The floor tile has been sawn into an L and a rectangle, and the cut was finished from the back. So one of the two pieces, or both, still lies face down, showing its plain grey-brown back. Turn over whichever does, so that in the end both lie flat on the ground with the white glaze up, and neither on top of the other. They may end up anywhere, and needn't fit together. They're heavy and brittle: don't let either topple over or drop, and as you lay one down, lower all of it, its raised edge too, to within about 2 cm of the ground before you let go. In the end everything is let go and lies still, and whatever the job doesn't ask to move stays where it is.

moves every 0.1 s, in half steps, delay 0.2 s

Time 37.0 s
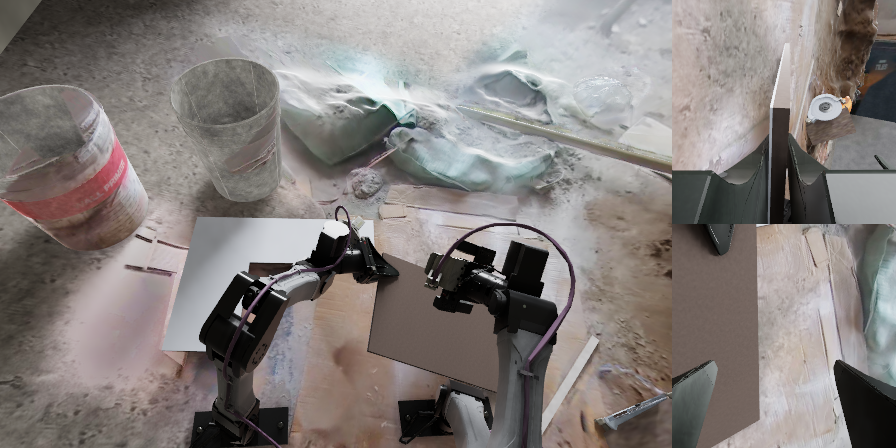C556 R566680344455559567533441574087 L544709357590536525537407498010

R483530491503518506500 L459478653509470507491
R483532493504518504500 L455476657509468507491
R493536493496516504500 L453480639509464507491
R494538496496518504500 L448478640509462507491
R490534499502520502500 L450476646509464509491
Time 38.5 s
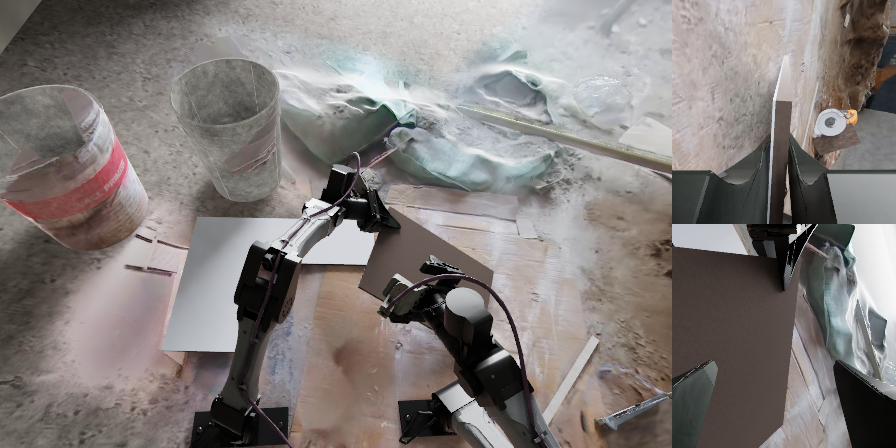C556 R546679340463530588545423545087 L547704388590540519542410492010

R506540504507532493500 L441488587503464506491
R508542505505530492500 L441490587503462506491
R506538504503524492500 L441490585504462504491
R504536502501520492500 L441490585504462504491
R502536502501518492500 L439490585503462506491
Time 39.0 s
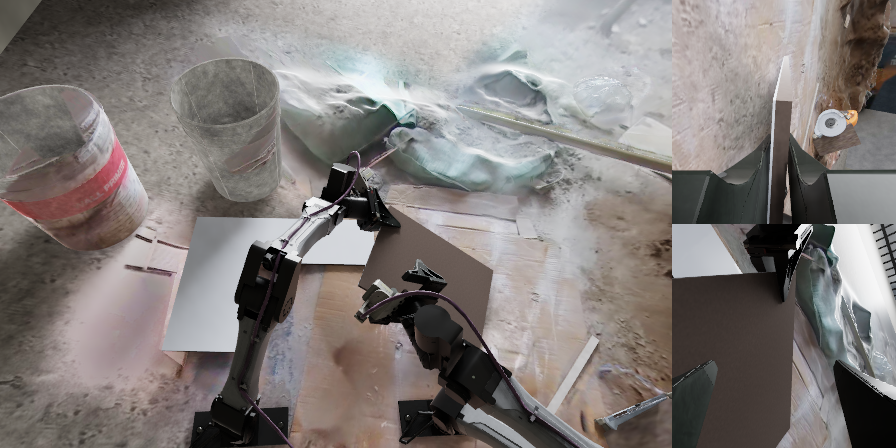C556 R541681341471522593550421535087 L547704388590540519542410491010

R500536500503514492500 L439490585503462506491
R500536500501514490500 L441490585503462506491
R502534498501512490500 L441490585504462504491
R504532500499510490500 L441490585504462504491
R508532499499508492500 L439490585503462506491
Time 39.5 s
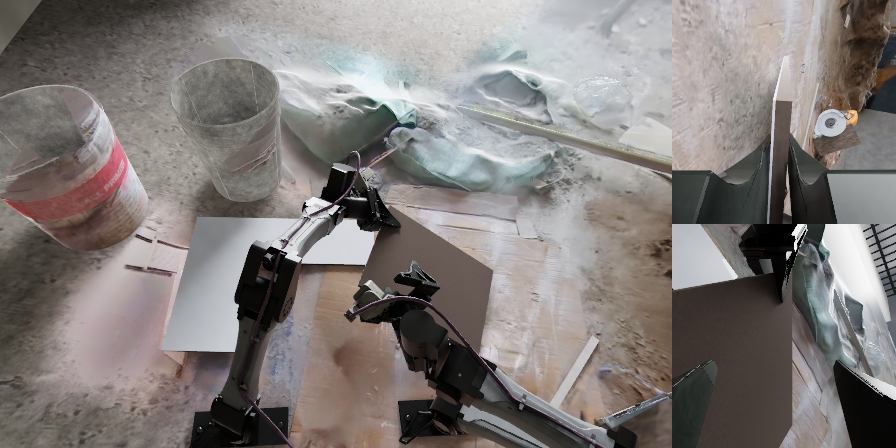C556 R539682341476519595552420529087 L547704388590540519542410491010

R508530499497508492500 L439492585503462506491
R508530499497506492500 L441490585503462506491
R506528498497504492500 L441490585503462506491
R506528498497504492500 L439490585504462504491
R506528498497504494500 L441490585504462504491
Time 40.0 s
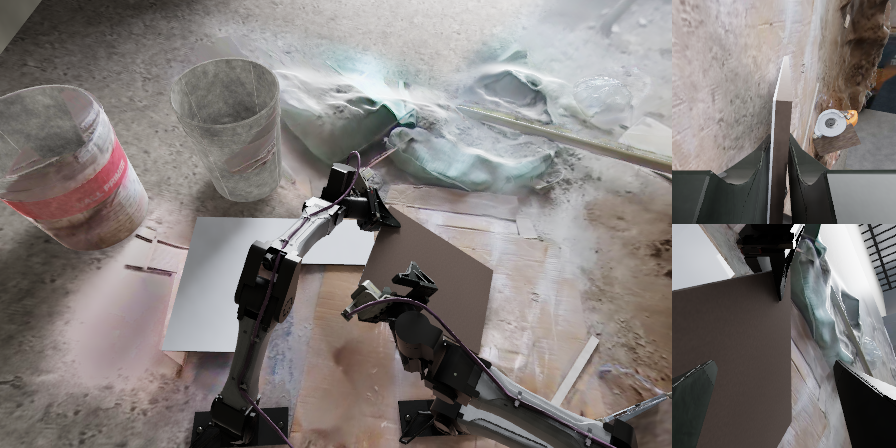C556 R539682341479518596552419527087 L547704388590540519542410491010

R506528498497504494500 L441490585503462506491
R506528498497504492500 L439490585503462506491
R506528498497504492500 L441490585503462506491
R506528498497504492500 L441490585504462504491
R506528498497504492500 L439490585504462504491
R506528498497504492500 L439492585503462506491
R504522498498502494500 L439490585503462506491
R502512498 L439490585503462506491
R502504500 L441490585504462504491
L441490585504462504491
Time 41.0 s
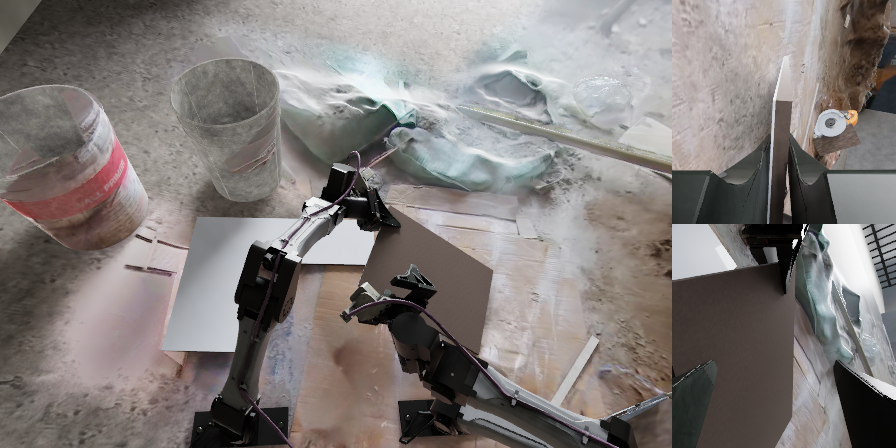C556 R539686341481520596550418528087 L547704388590540519542410491010

L439490585503462506491
R488518481502504498500 L439490585503462506491
R475532460504506496500 L441490585503462506491
R472544450504512494500 L441490585503462506491
R484544453508522497500 L439490585504462504491
R491544459512530499500 L441490585504462504491
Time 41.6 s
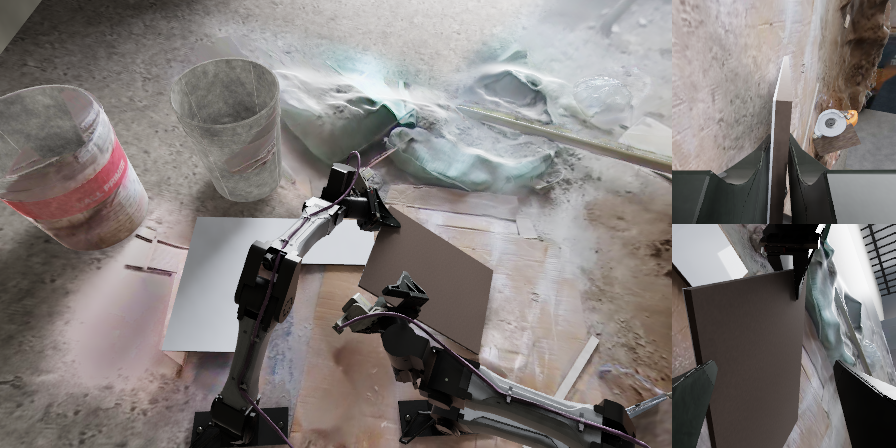C556 R533690335477520595547416529087 L547704388590540519542410491010

R497548464514532499500 L441490585503462506491
R507546493518536499500 L439490585503462506491
R513542517524536502500 L439490585504462504491
R527528542521532494500 L441490585504462504491
R544522556512528471500 L439490585503462506491
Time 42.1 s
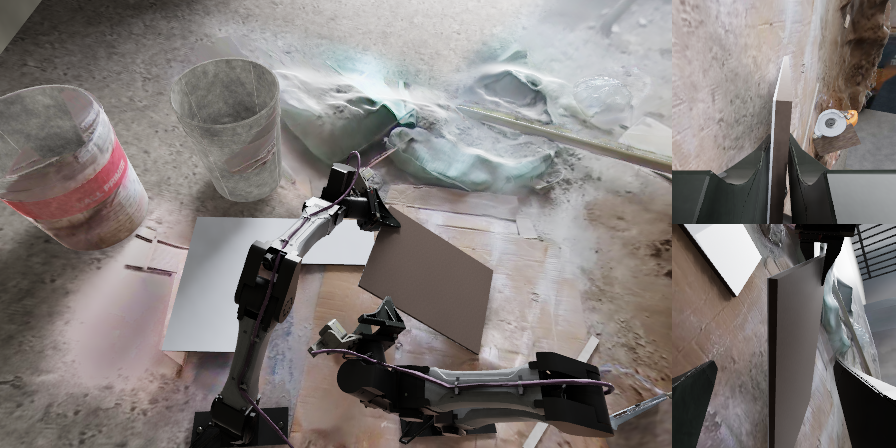C556 R526701330491511599555418514087 L547704388590540519542410491010

R537510541505518462500 L439490585503462506491
R525506536501510464484 L441490585503462506491
R517500538500504474484 L441490585504462504491
R513500541500502478491 L441490585504462504491
R504504528500498480500 L439490585503462506491
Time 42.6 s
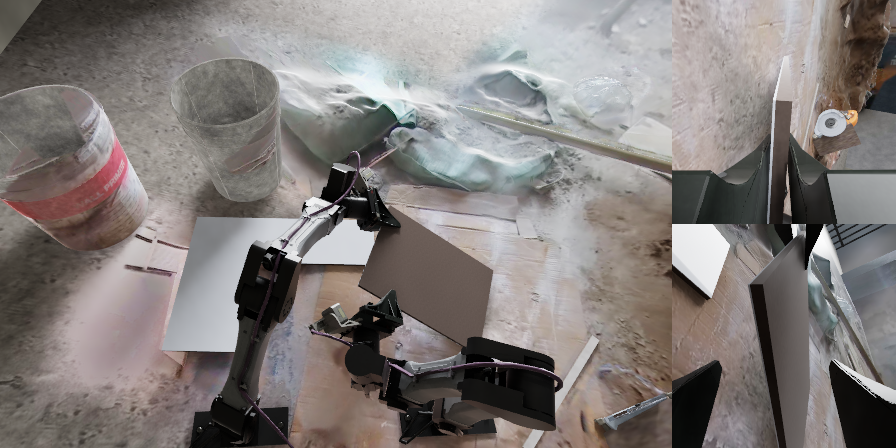C556 R532703338506504600552414500076 L547704388590540519542410491010

R500504526499496482483 L439490585503462506491
R500502524497498484483 L441490585503462506491
R502500524497498488491 L439490585503462506491
R498498524499498492500 L439490585504462504491
R496496526500498494500 L441490585504462504491
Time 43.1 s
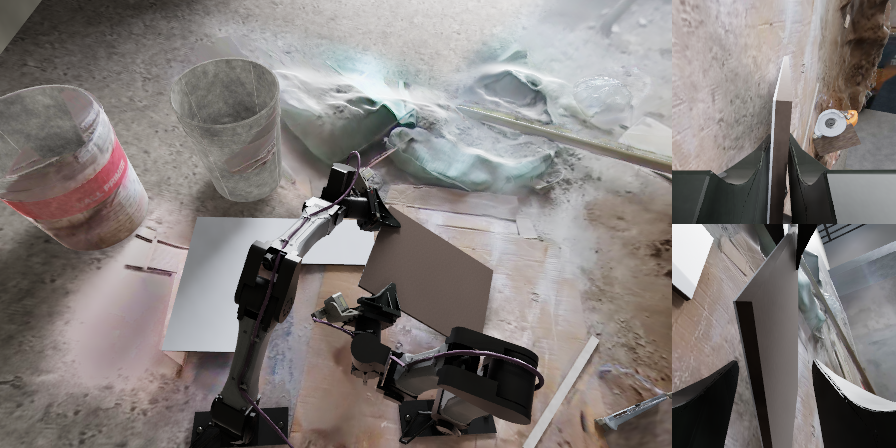C556 R534703344510503599546411498054 L547704388590540519542410491010

R494494526500498494500 L439490585503462506491
R494492526500498494500 L439492585503462506491
R490490521502496496460 L441490585503462506491
R487490517502496498460 L441490585503462506491
R485490513500496498462 L439490585504462504491
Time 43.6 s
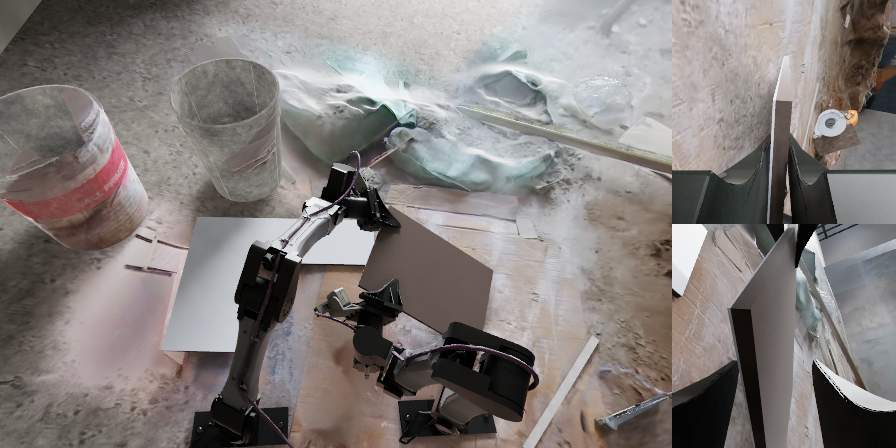C556 R536704347512503599544410497037 L547704388590540519542410491010

R489486511502498500484 L439494585503464506491
R491484511504498502487 L439494583503464506491
R491484509504498502487 L439494583503464506491
R491486509502498500487 L439494583503464506491
R491486509 L439494583503464506491
